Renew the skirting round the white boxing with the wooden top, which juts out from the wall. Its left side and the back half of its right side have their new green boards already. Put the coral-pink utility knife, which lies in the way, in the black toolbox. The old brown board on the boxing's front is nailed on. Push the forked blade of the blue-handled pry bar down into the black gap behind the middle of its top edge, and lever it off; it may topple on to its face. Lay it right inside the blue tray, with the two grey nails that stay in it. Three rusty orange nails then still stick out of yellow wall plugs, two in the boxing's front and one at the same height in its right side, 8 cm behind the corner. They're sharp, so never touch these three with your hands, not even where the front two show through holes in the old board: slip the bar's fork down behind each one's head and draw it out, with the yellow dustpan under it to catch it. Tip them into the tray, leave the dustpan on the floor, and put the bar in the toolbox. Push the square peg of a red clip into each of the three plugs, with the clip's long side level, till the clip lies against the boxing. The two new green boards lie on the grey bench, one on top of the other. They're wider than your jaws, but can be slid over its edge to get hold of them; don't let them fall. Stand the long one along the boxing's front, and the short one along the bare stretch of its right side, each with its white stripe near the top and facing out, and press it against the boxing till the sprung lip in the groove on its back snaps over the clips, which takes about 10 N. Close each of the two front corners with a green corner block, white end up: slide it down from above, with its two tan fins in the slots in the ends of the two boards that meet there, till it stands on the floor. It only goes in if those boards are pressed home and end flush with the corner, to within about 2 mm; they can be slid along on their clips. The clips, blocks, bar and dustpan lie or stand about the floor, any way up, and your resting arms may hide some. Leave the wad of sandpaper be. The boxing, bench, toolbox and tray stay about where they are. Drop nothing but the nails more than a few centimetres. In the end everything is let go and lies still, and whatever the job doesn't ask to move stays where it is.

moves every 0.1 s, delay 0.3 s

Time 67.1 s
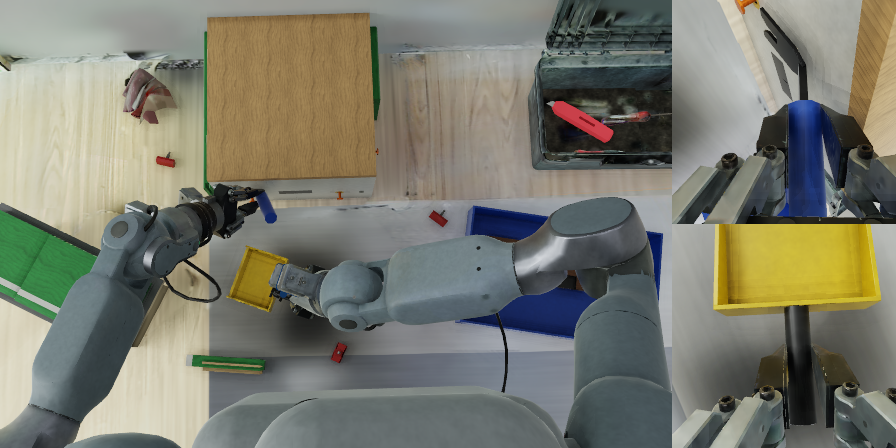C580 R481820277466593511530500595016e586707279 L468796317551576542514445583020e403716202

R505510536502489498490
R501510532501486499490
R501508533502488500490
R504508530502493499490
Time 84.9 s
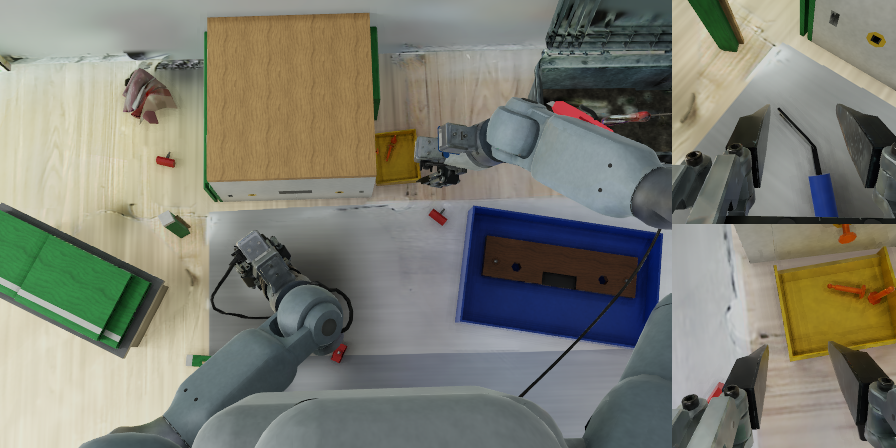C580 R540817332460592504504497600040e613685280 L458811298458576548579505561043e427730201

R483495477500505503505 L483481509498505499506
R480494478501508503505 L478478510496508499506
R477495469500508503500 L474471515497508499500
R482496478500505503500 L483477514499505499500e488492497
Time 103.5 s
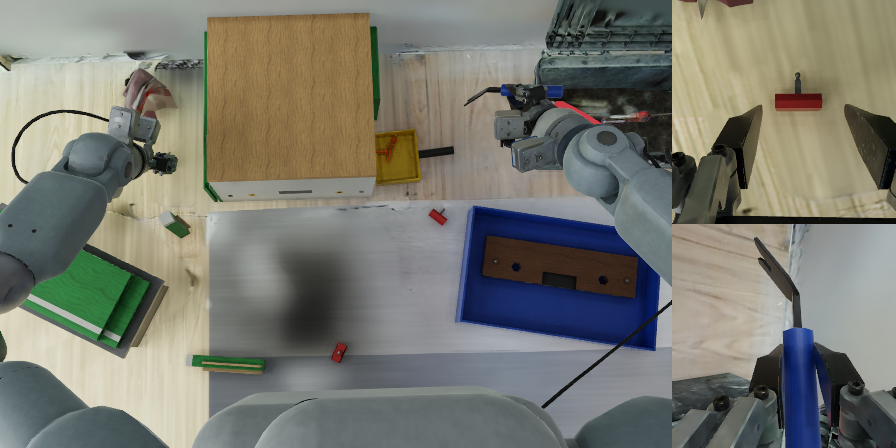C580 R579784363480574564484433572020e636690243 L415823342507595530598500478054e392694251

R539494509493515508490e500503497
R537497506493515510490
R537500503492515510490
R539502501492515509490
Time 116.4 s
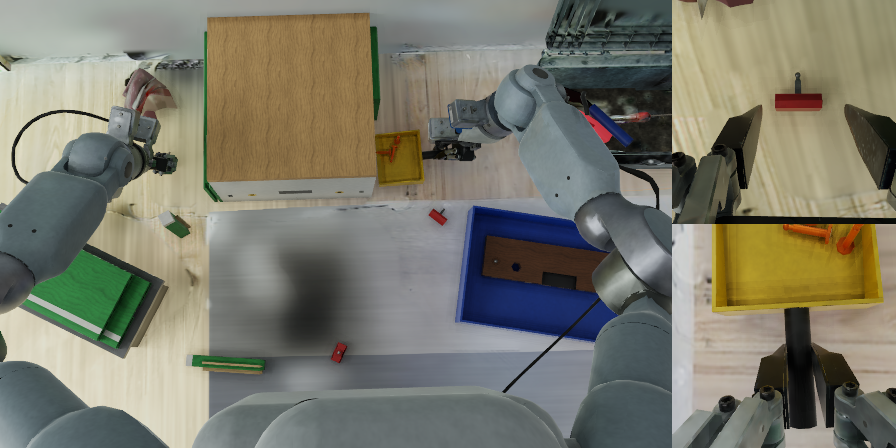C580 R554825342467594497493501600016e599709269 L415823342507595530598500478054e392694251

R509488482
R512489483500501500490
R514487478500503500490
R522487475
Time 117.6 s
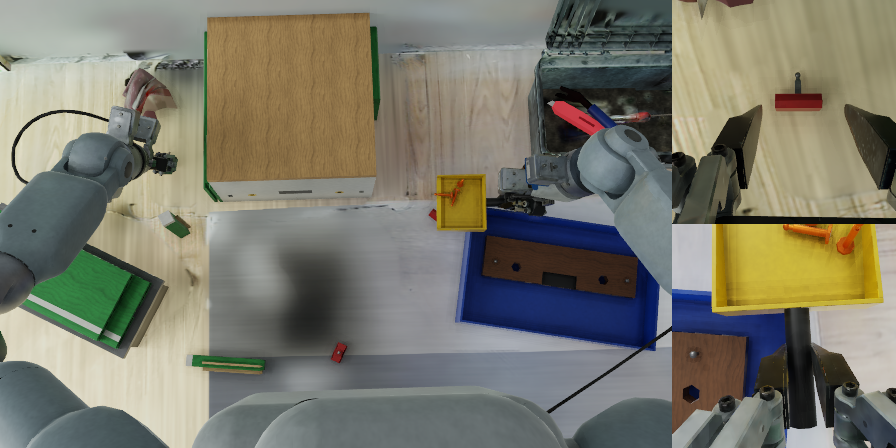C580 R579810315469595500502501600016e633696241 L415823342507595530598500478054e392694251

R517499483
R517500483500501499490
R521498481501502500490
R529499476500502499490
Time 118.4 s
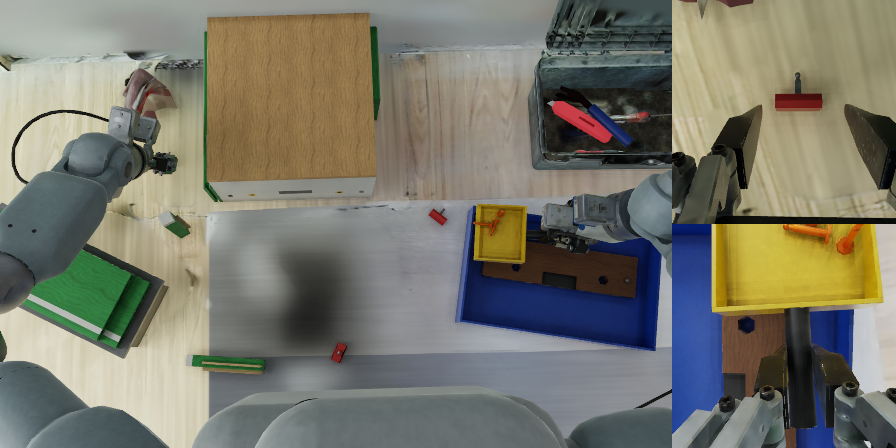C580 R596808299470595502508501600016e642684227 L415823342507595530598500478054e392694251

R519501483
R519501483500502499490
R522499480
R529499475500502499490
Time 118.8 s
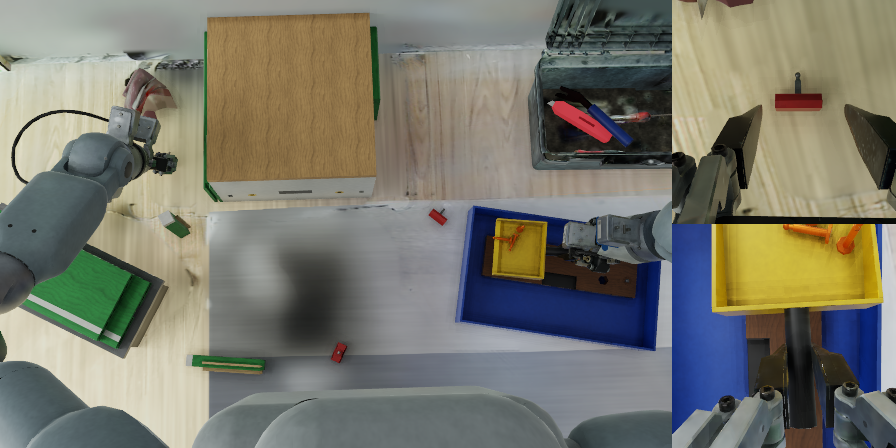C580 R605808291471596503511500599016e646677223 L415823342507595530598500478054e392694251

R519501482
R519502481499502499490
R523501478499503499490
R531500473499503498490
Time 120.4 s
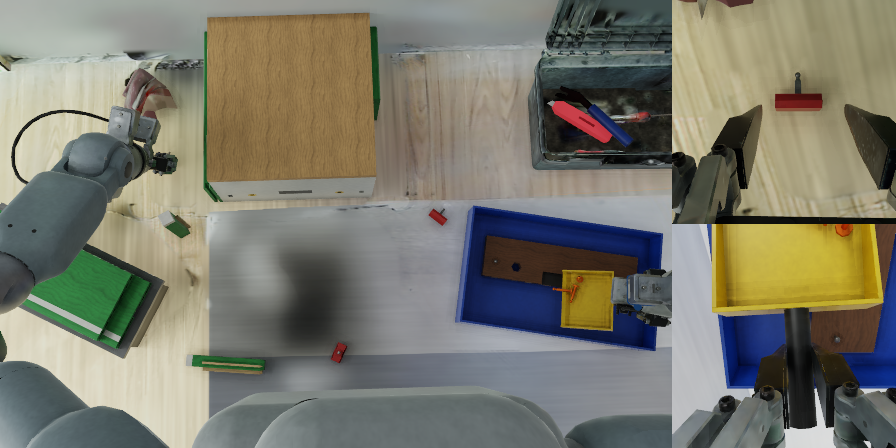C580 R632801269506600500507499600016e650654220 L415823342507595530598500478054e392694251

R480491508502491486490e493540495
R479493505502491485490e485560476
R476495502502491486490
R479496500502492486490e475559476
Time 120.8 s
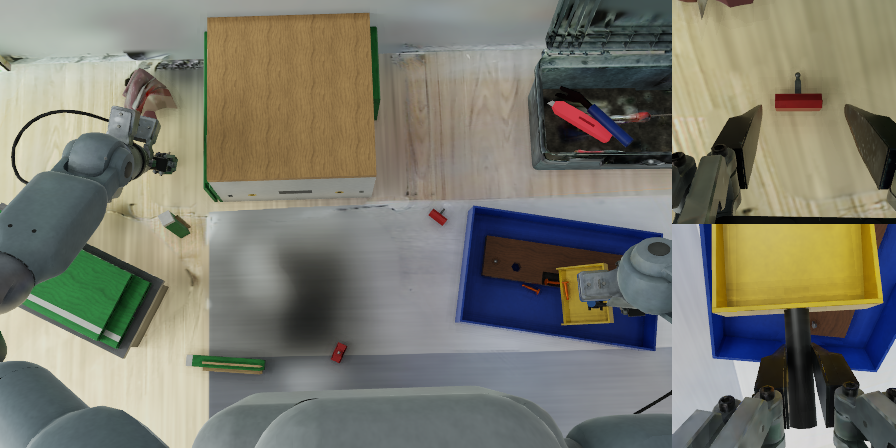C580 R627795274530595503494499600016e648665219 L415823342507595530598500478054e392694251

R478496501503491485490
R478498501504489488490
R484501499502493495490
R494502497
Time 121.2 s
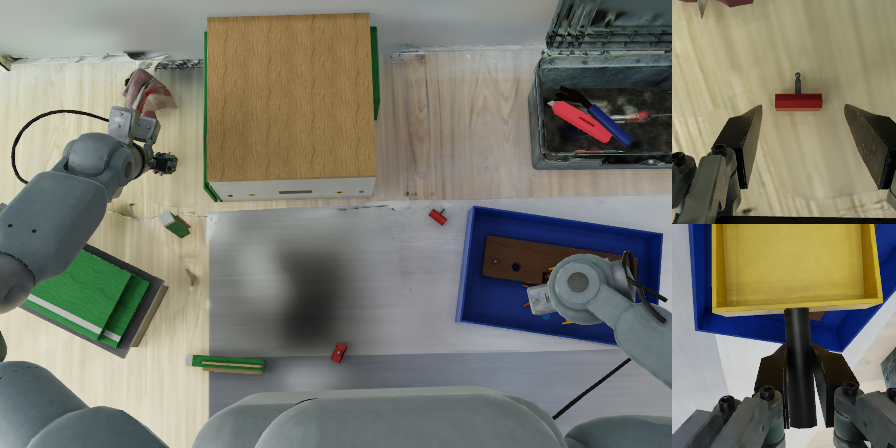C580 R621792276551585512479499598016e641687211 L415823342507595530598500478054e392694251

hold
hold
hold
R494500500503494496490
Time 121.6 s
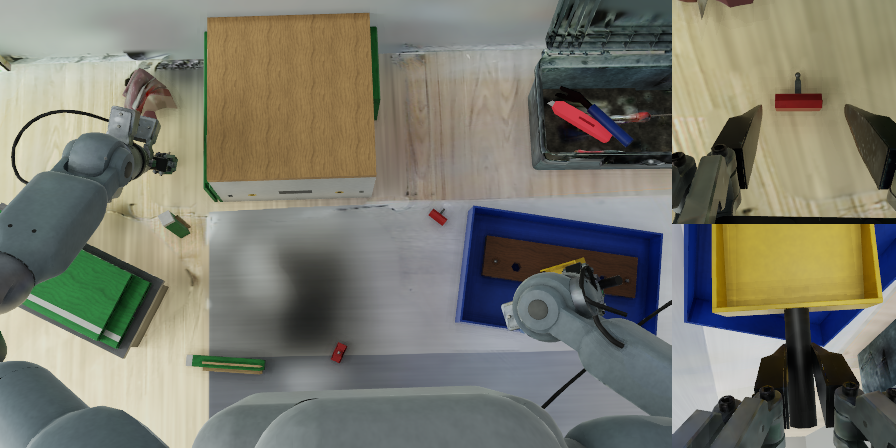C580 R616792276556581518472498596016e637694210 L415823342507595530598500478054e392694251

R493499500502495494490
R485502492500495491490e409568402
R485497496503493485490e406563410
R489502479501495484490e430534439
R498504486497497495490
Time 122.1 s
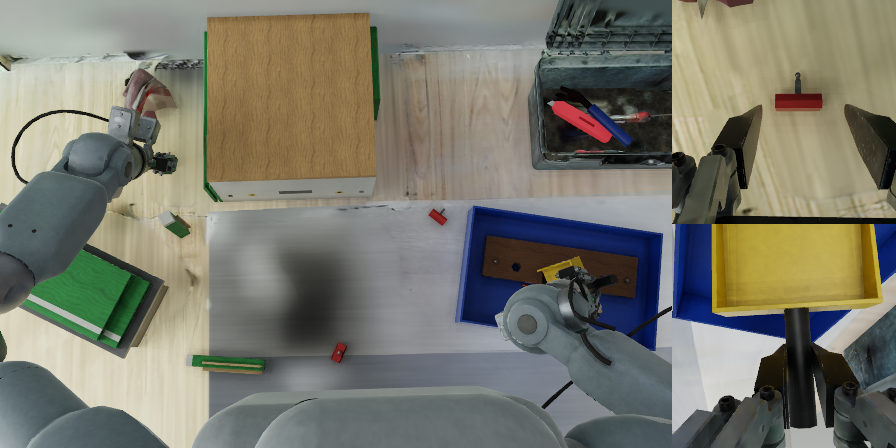C580 R614791279559576527463496593016e632699203 L415823342507595530598500478054e392694251

R504500500496499505490
R515492509496503510490e498497492
R519492509495506514490e495499492
R521494507496509516490
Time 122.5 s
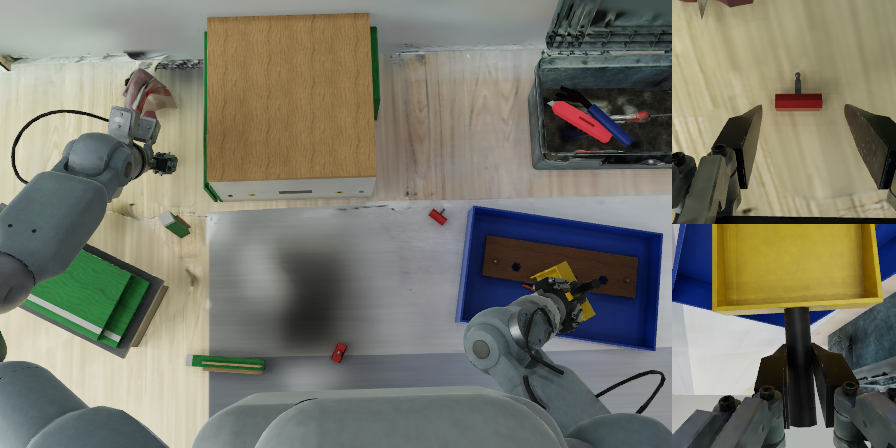C580 R610791275565569531456501590016e610713182 L415823342507595530598500478054e392694251

R523495507496508514490
R523497505496509514490
R522499504497510514490
R521501503497510514490
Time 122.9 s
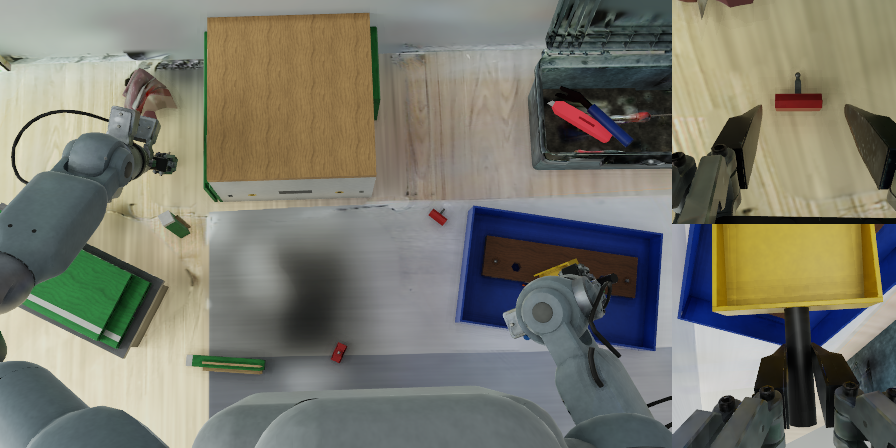C580 R615791276551584519464501593016e611712181 L415823342507595530598500478054e392694251

R517503501496510514490
R498504503497509513490
R479504505499508511490e511498514
R476504505500505508490e518491512
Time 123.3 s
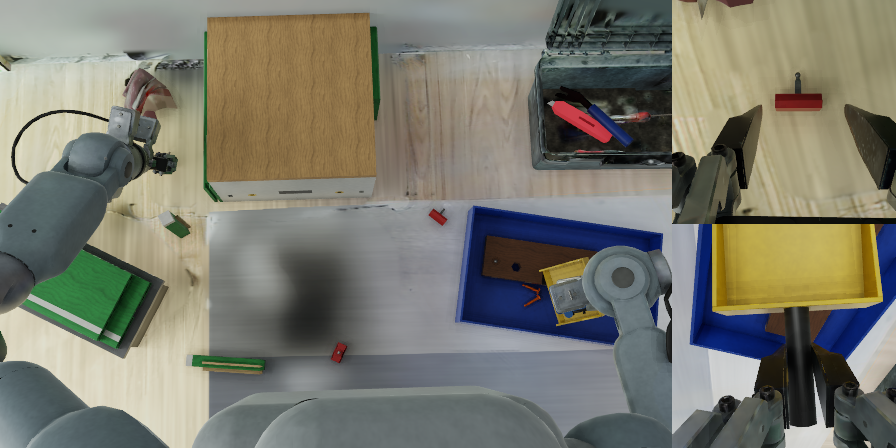C580 R620792277531595508477500597016e613711183 L415823342507595530598500478054e392694251

R478503504500502505490
R469505504500503507490
R462505504500503508490e508498512
R474502504500502505490e519489513
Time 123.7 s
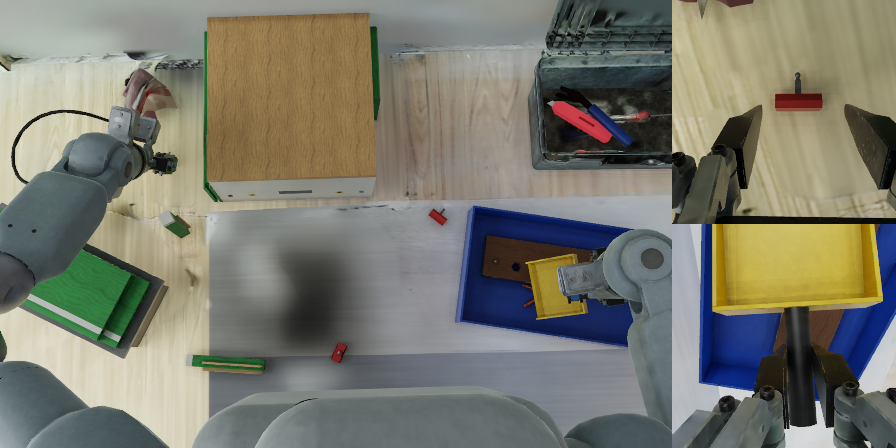C580 R614793278518598503487499599016e617711188 L415823342507595530598500478054e392694251

R477502504500501503490
R468504505500502506490
R461505504500502508490e505500513
R474503504500502505490e516491514
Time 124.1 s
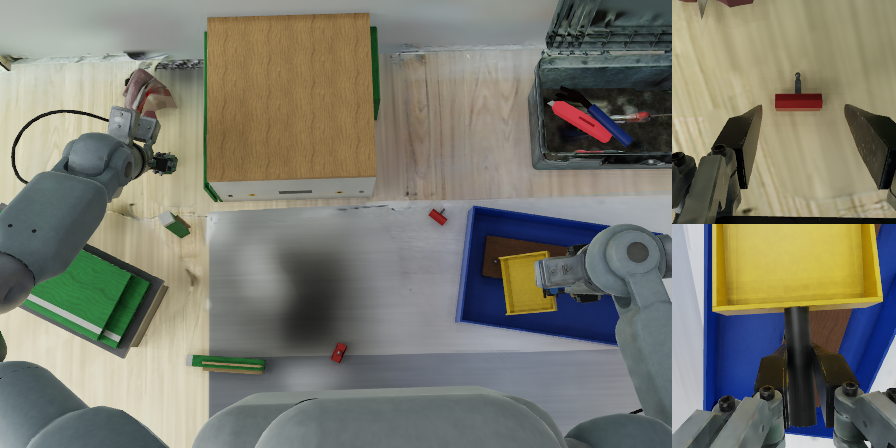C580 R602795279510600502492499600016e619710191 L415823342507595530598500478054e392694251

R478504503500501504490
R469506503500502506490
R463508503500503507490e499504510
R474505503500502505490e508497512
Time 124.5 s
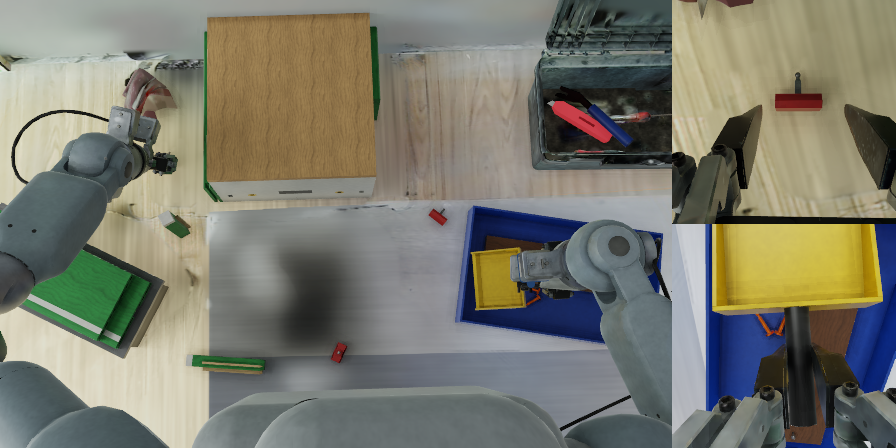C580 R590796280501600502495498600016e621710195 L415823342507595530598500478054e392694251

R479509502500502504490
R472514502500503506490
R465516500500503508490e490510503
R477510500500502505490e498503504
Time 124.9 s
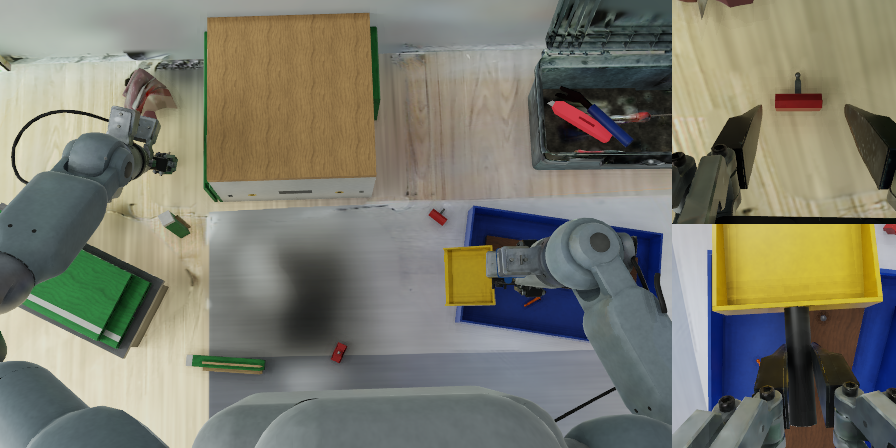C580 R578799281493600502499498600016e620712199 L415823342507595530598500478054e392694251

R480513499500502504490
R474519500500503506490
R468522497499504508490
R479515498500503505490
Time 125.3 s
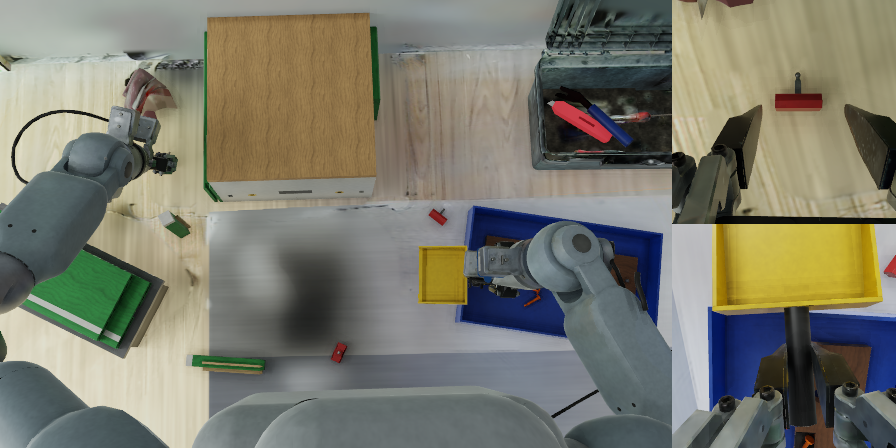C580 R567804281485599503504498600016e617715199 L415823342507595530598500478054e392694251

R480516498500502505490
R475521498500503506490
R472524496499503507490
R480517497499502505490
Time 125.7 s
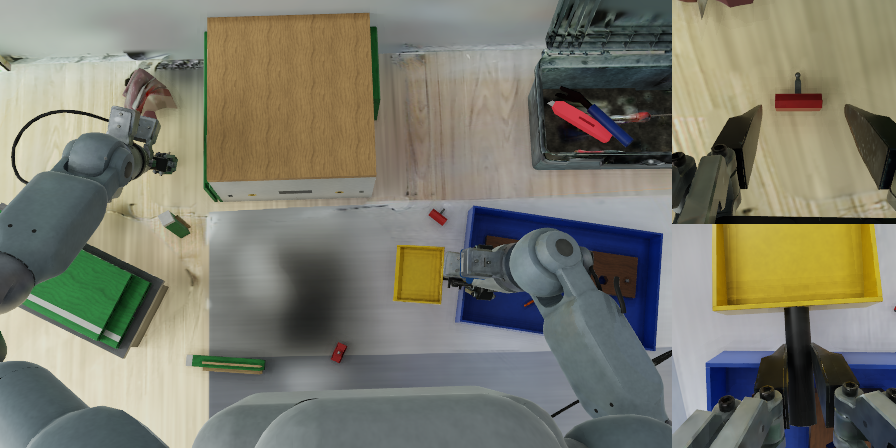C580 R557811281476597504508498600016e610719198 L415823342507595530598500478054e392694251

R489517498
R492517501500501502490
R493517499
R495514499
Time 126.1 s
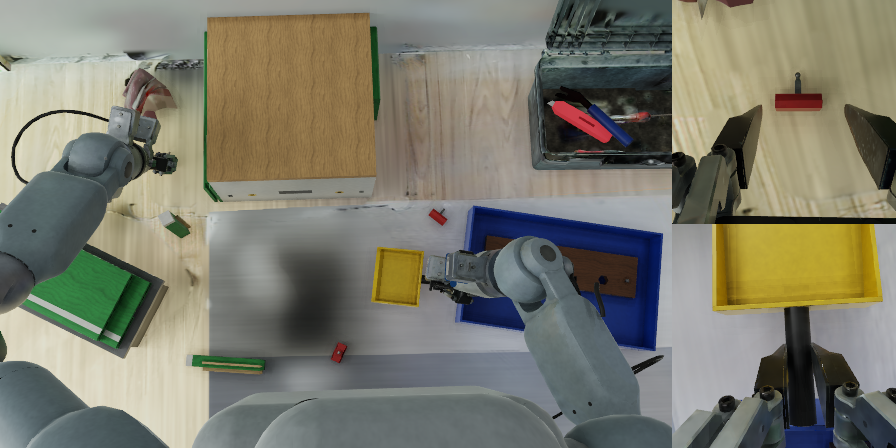C580 R548819280469595504512499599016e604723197 L415823342507595530598500478054e392694251

R495511500500500501490
R496509501
R497507501500501501490
R496506500
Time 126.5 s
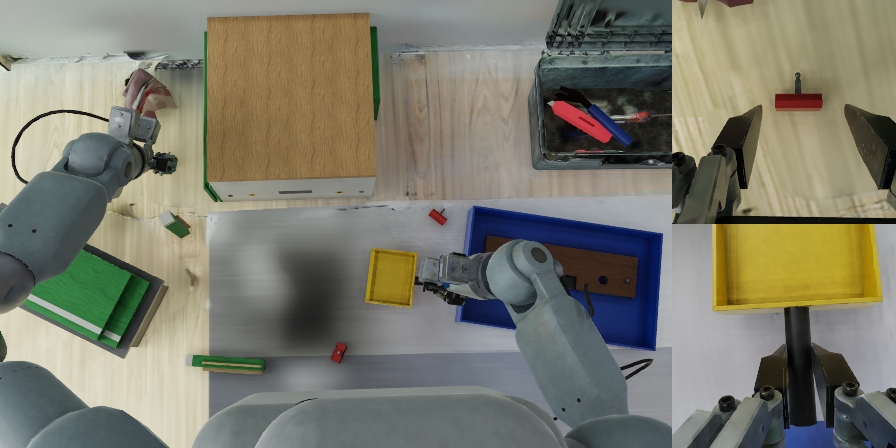C580 R546824280468595504513500599016e601724197 L415823342507595530598500478054e392694251

R496506500
R496506500
R496506501500500501490
R498503501
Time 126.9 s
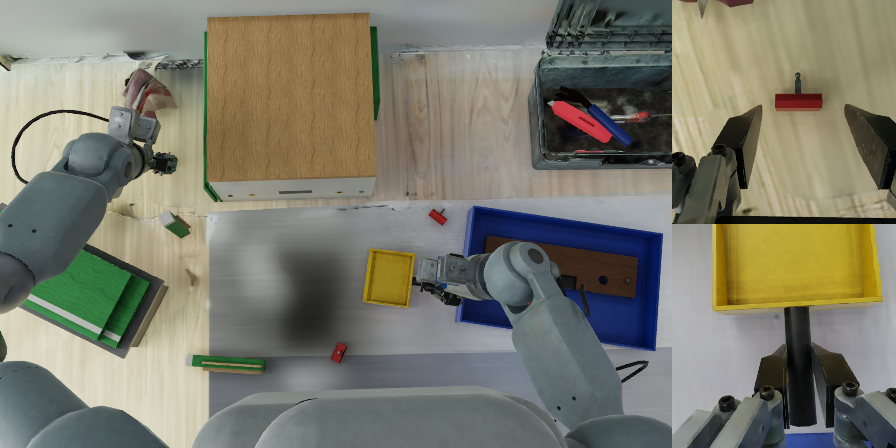C580 R545827280467594504514500599016e600725197 L415823342507595530598500478054e392694251

hold
hold
hold
R499501501501500501530
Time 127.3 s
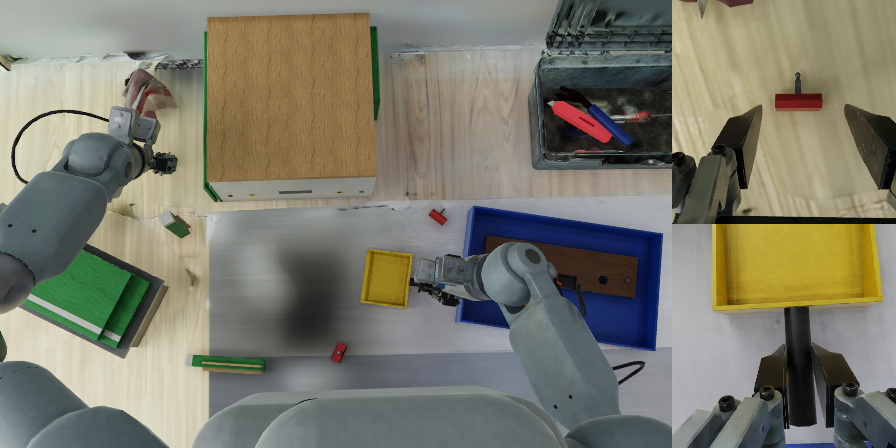C580 R544829280466594504514500599016e599726198 L415823342507595530598500478054e392694251

R500501501501500500530
R501501499500500500525
R500500499500500500509
hold
hold
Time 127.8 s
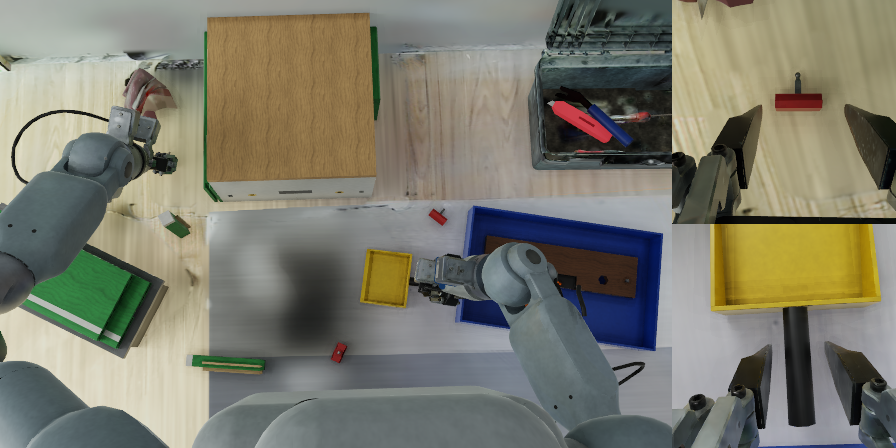C580 R544829280466594505514500599039e599726198 L415823342507595530598500478054e392694251

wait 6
L499508501
L498514501
L498516500
L498512499
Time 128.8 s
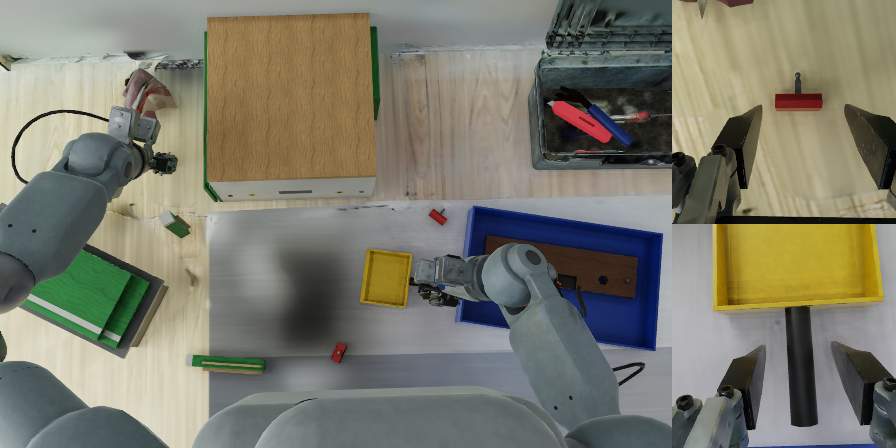C580 R544829280466594505513500599044e599726197 L415824343507595530598500478054e393694252

L499510499
L500509499e505499509
L501509498e505498509
L499507500
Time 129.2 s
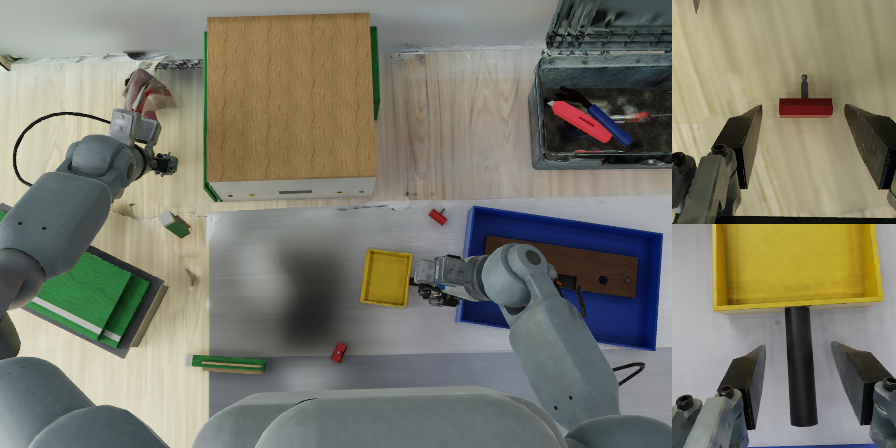C580 R544829280466594505514500599044e599726197 L414828343507595530598500479054e395697253

L501507500
L501505500
L501502499499500500460
L501501499499500500460
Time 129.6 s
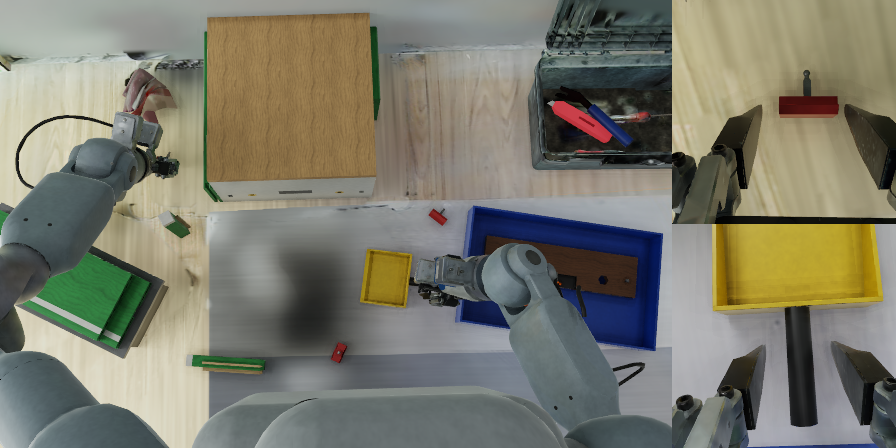C580 R544829280466594505514500599044e599726197 L414831343507595530598500479054e397697256

L502501500500500500460
L502501500500500499465
L502500500500501499465
L501500500500500500465
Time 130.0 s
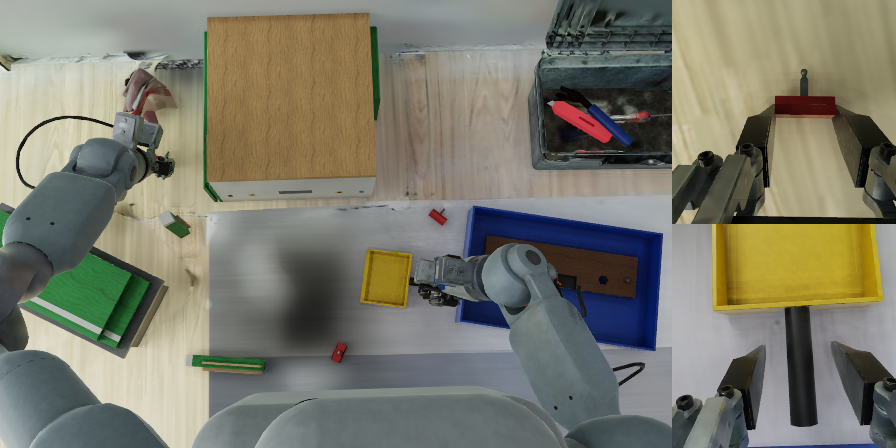C580 R544829280466594505514500599044e599726197 L414832343506595529598500479036e398697256

L501499500
L502497500
L501497499
L498498500e498495503
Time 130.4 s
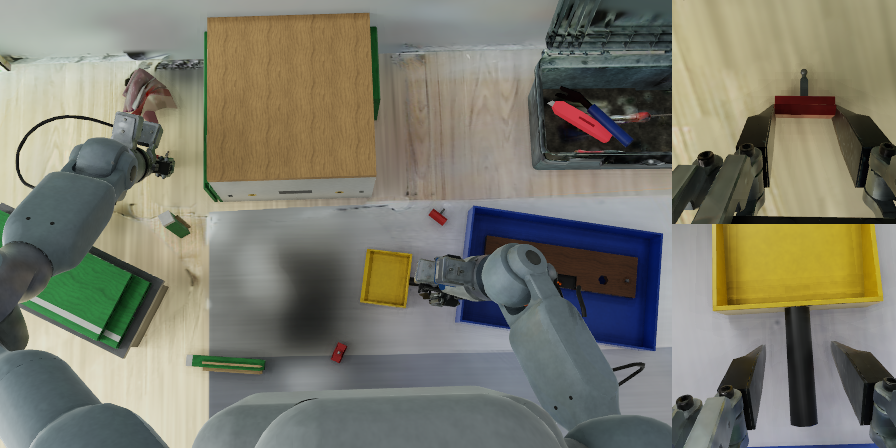C580 R544829280466594505514500599044e599726197 L414832343507595529598500479036e398697256

L498498501e499496504
L498498502
L498499501
hold
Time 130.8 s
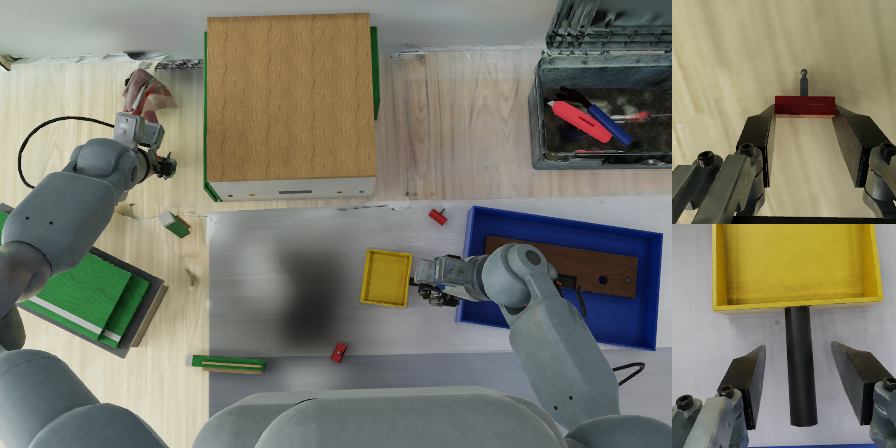C580 R544829280466594505514500599044e599726197 L415832342507595529598499479036e397696256

hold
hold
hold
hold
R500481502501503502500 L500476501
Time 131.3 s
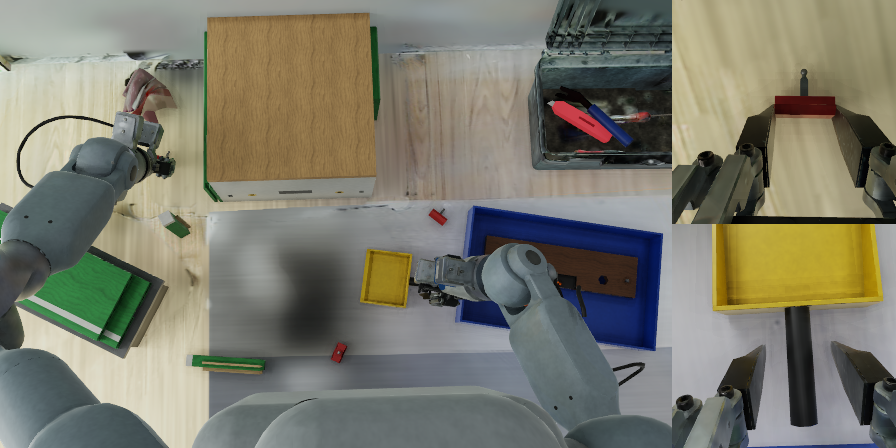C580 R544829280466594505514500599044e599725197 L414831343507595529598500479036e396695256

R500463505502507503500 L500452500501499500490
R501471507503509504500 L503448505503498499490
R500487507504510504500 L510457503503499498490
R502496505503511504500 L510463500503500498490
R500497502502507504500 L505475501
R501497503502507503500 L505475502501499499490
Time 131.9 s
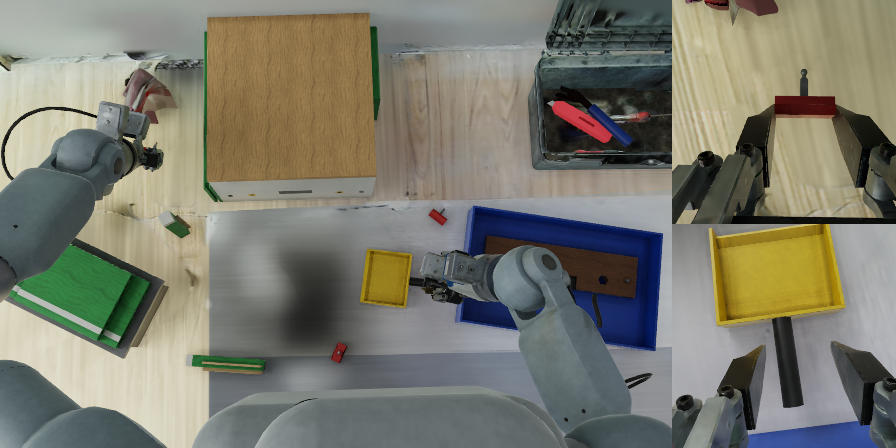C580 R544819282463592512524497597044e600724192 L412816343505595531598501481036e388687251

R500496505502510504500 L505468500501498500490e489480494
R500496505502511505500 L502460503503498500490e487476492
R501498503501507504500 L504474501
R501497503501507504500 L505477499501500499490
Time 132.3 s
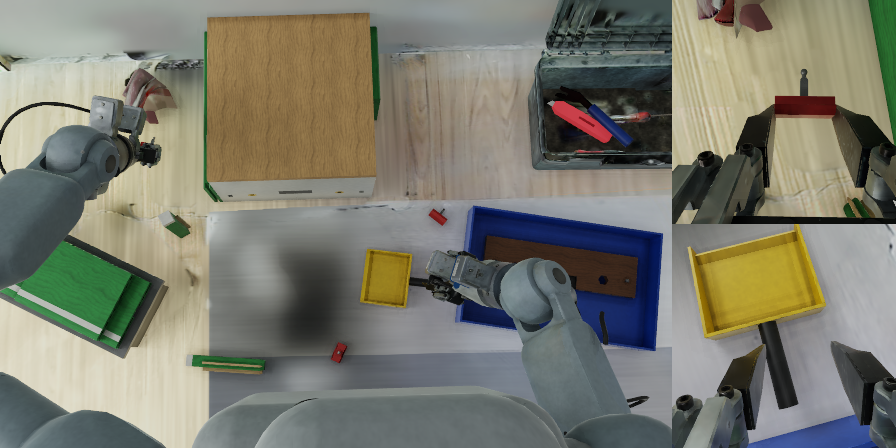C580 R544818284460590520536495593044e597723186 L414804342505594533599500483036e383682247

R501496506502510505500 L505470497501499499490
R501497505502511505500 L503462500503498500490
R501498503501507503500 L506474501
R500497504500507503505 L514477495502500499490e494485495
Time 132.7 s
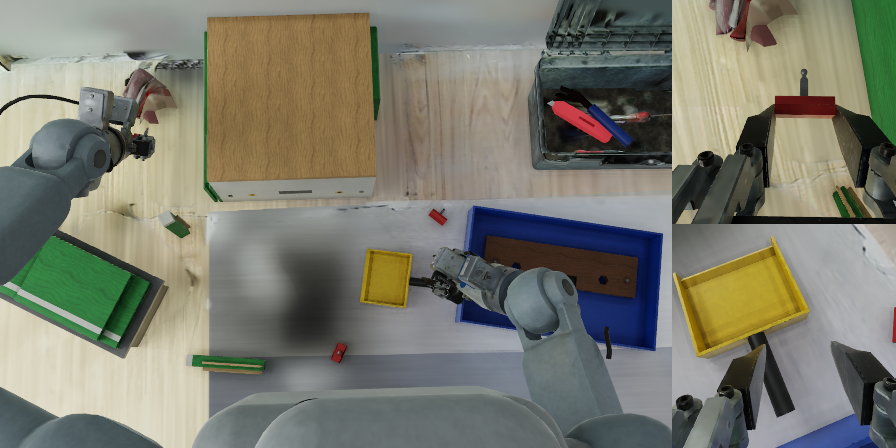C580 R545816286458586528548495588044e592723182 L414792342505593536599501485036e379675244

R500496507501510505500e497498495 L517474489502499499490e493483492
R501496507501512506500e497497493 L520470487502499500490
R502500501500507503500 L516482491
R501499502499507503500 L521489489502500499490
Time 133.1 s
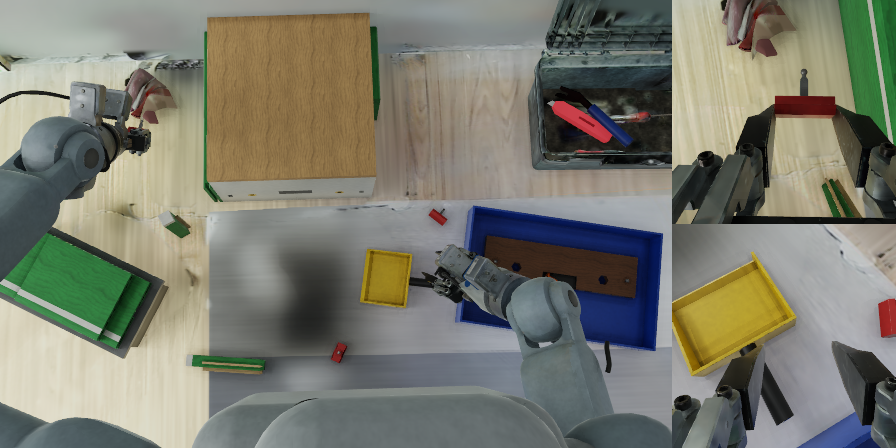C580 R545815289457583535559497580046e588722178 L416781341504592539599501488036e376669240

R501498505499510504500 L524493483502499499490
R502497507500511505500e495499496 L533494476502499499490
R500498504500507503500e505498499 L523496484
R501501503498507502500 L524499482
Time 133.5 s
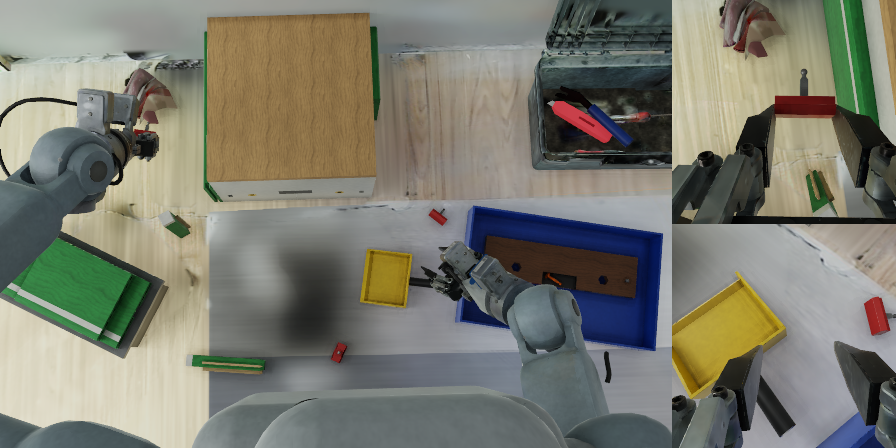C580 R546814291457581540569501572048e586722176 L422774337503591542599502490036e375666237

R498499505498509504500 L525501480501499499490
R500498508499511505500 L533502474501499499490
R501499505499508503500e503499500 L523502480
R501500504498508502500e506499501 L526502481501500499490
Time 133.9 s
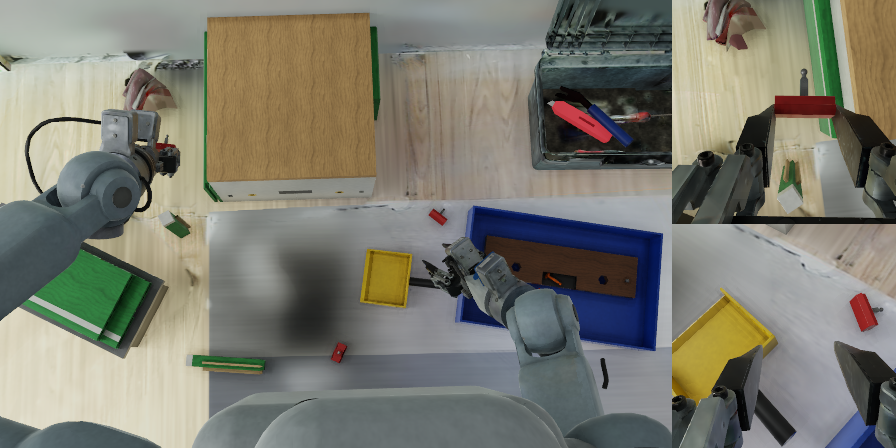C580 R546813293459580545578505562048e584722175 L431772330502590544600502492036e374666236

R500501504497509502500 L527501480502498499490
R497499507498510504500 L536503472501500499490
R499499506499507503500e501501502 L524502481
R502500506498508502500e505501503 L523506481500500499490
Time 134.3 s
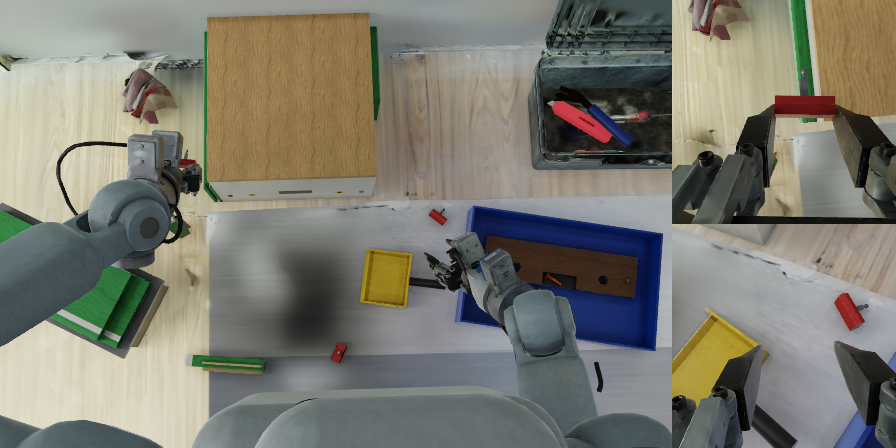C580 R548813295463579548586510550048e582722174 L440772323501588547600502495036e375668236

R501502506497509502500 L524509481501498499490
R498501508497511503500 L533513474501499499490
R499500506498507502500 L522509481
R500500506497507501505e506502505 L516519485500500499490
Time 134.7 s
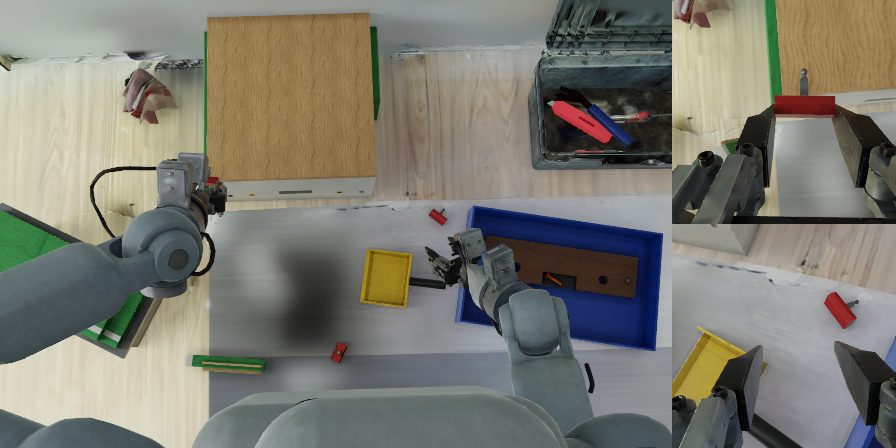C580 R548813298466579550591515538048e580723174 L450773316500587549600501497036e377672238

R502501508496510501505e505503507 L512528490502499500490
R498501508496510501500 L513537485500498500490
R496501505498507501500 L507525489
R498501506498507501500e500503505 L501526495500499500490
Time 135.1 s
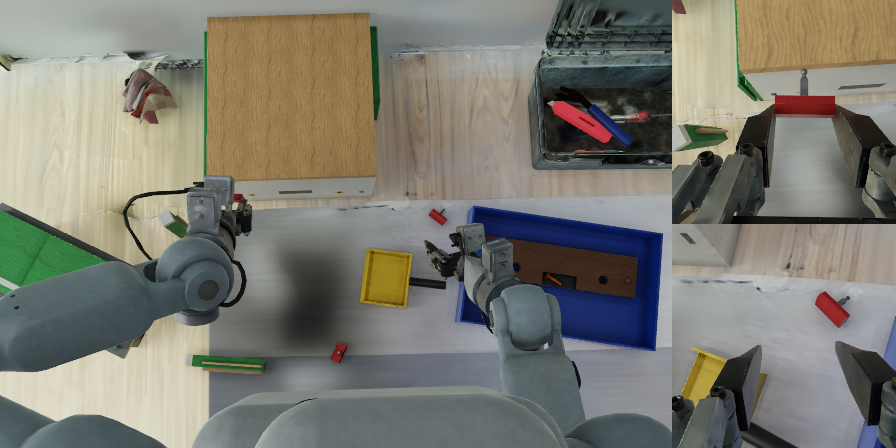C580 R549814300472581551595518524051e576724176 L459778311501585552600500498036e380679241

R502503507496510501500e531501513 L500532499502499500490
R499504507496510500500 L500541495501498501490e512526494
R498504503497505499500 L499528496e508519493
R495503503497505501500e515502513 L498527497500498500490
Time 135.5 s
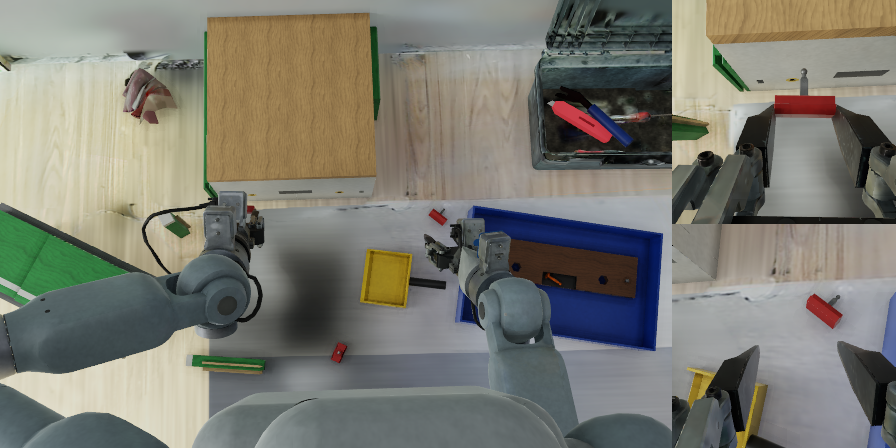C580 R549815302477583550597521509053e575725178 L462789309500585553600500500036e383686242

R501505505496509499500e513504516 L499531501502498500490
R500505507495510499500 L499539498502498500490
R496503505497506500500 L498528496
R497503505497507500500e497505511 L497527500
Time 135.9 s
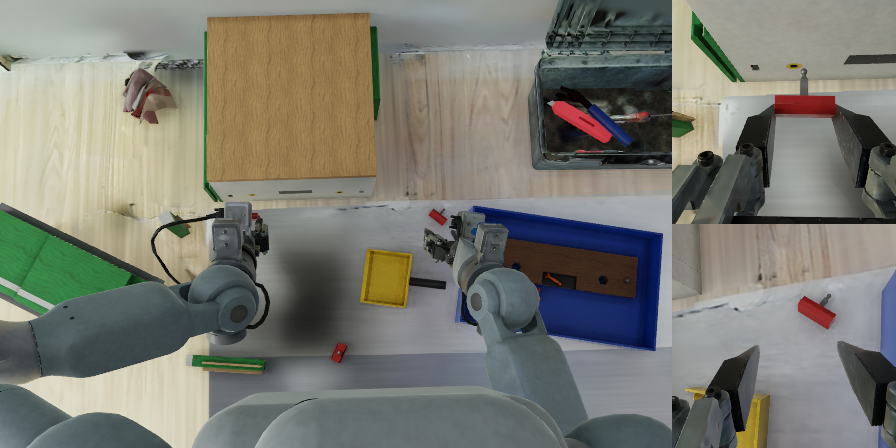C580 R550816304484586548598520496053e583726183 L462801308499583555600500502036e387694241

R500505504495509499500e495506513 L500528506501499500490
R499504507496507498500 L499528505501498501490e514520494
R497503505497506499500 L497524502e511517492
R499506506495511499500e485508515 L498514501
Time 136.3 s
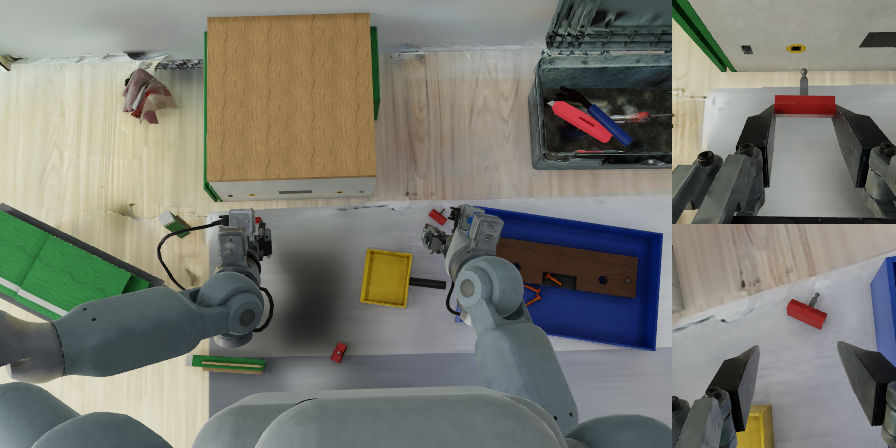C580 R551818306491589544597518482053e581729187 L462812309499582557600499504036e392700241

R502508508493516497500e477510522 L498505501
R498506511494515497500
R496506509495513498500
R500506507496511498500e490505521
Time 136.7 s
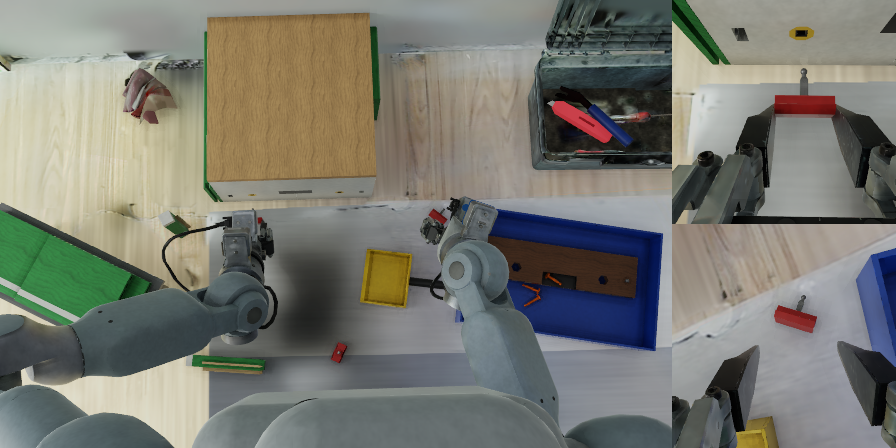C580 R552820308501592538593513467053e575732193 L461820310497582557600500505036e395705240

R500504504497506499500e509503516
R500503504498504498500
R500503505497507497500
R498504505496508497500e496503521
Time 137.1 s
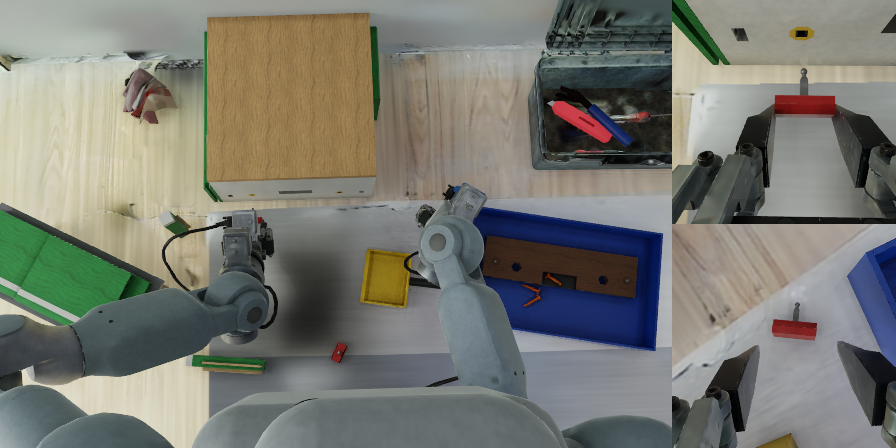C580 R552822310510595531586507450053e566735201 L461820310497582557600500505036e395705240

R499504507497508498500e504503523
R501503505499504498500
R498502502
R498501499
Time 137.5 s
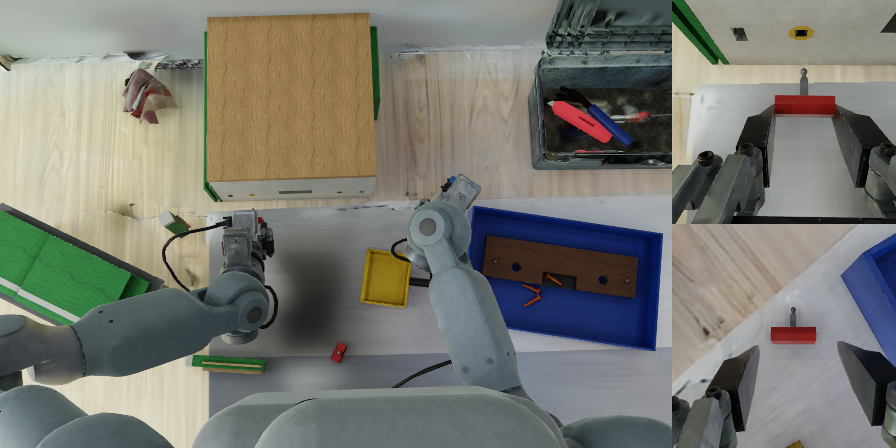C580 R552823312517595525581501441053e566736207 L461820310497582557600500505036e395705240

hold
hold
hold
hold
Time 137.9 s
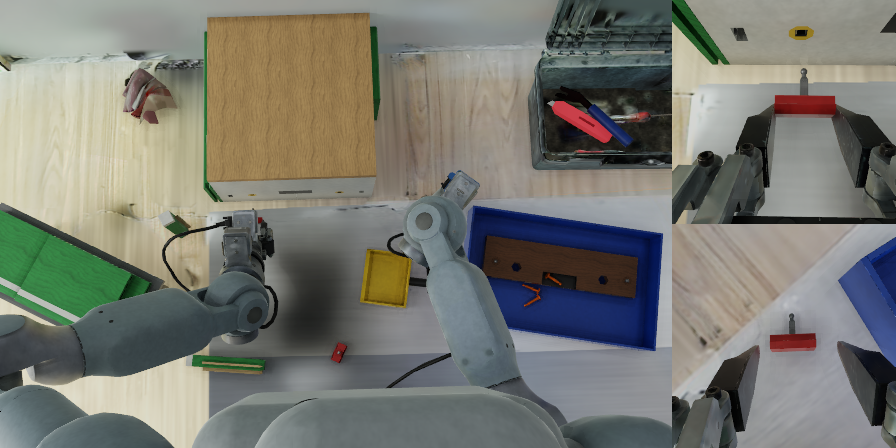C580 R553824313518595524579500439053e566736210 L461820310497582557600500505036e395705240

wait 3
L499500505
L499501510
L498500514501499500490
L497500514
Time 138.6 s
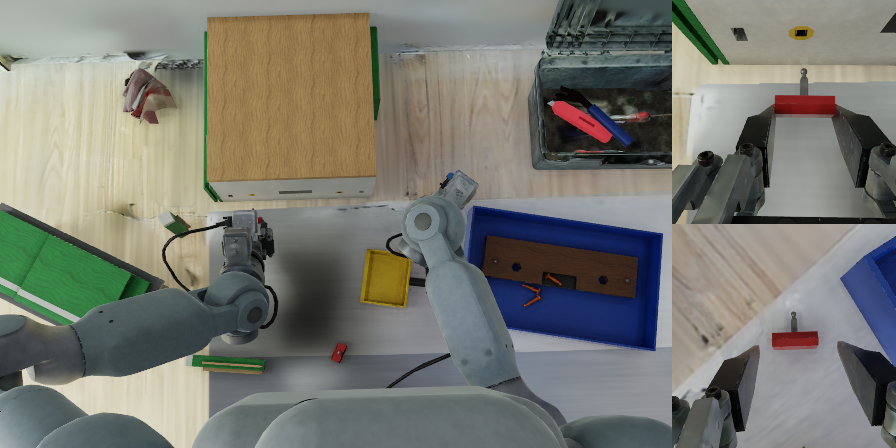C580 R552824313518595524579500439053e566736210 L461820310497582557600500505036e395705240

L498500512
L498500511
L499499511
L499499511
